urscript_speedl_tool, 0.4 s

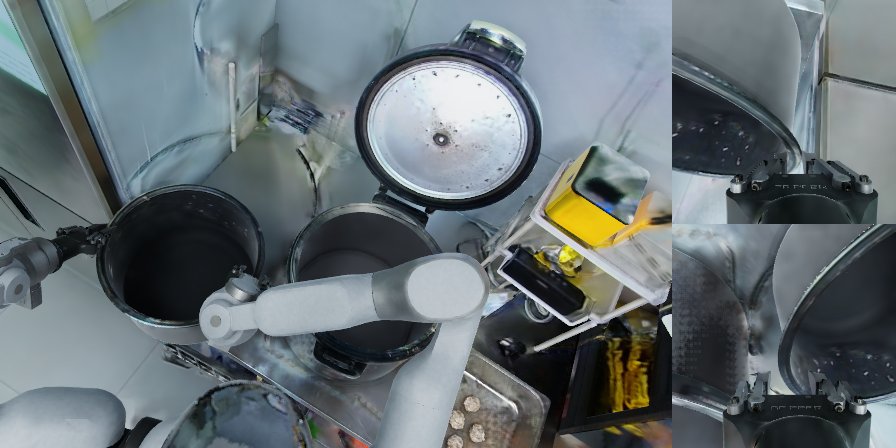R -5 950 416, 9 78 62, -93 -15 33, 45. L -344 974 512, 32 61 72, -94 12 32, 18. Camera 1196, 16 85 51, 98 -19 0

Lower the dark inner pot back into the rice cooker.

speedl(in_tool([0.027, -0.008, 0.047, -0.01, 0.00, 0.00]), a=5) # right
rq_move(163) # right
speedl(in_tool([0.000, 0.000, 0.000, 0.00, 0.00, 0.00]), a=5) # left
rq_move(255) # left
